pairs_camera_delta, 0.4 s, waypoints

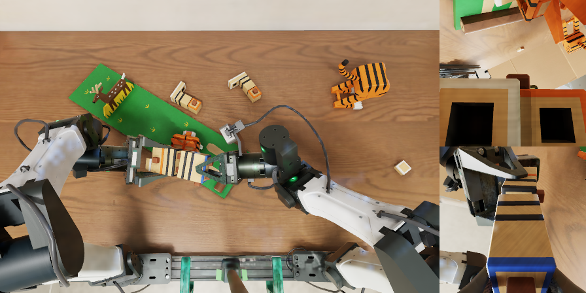R -39 50 628, -97 7 25, 24 -4 97, 31. L -129 34 649, 91 6 41, 11 -99 -9, 63. Camera 784, 0 -33 -95

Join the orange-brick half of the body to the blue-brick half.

R: position x=-6 y=-23 z=-31 rotation rx=+3.6 ry=+4.0 rz=-1.5 grip=-31 | L: position x=+1 y=+12 z=+6 rotation rx=-2.5 ry=-1.2 rz=+1.9 grip=-40
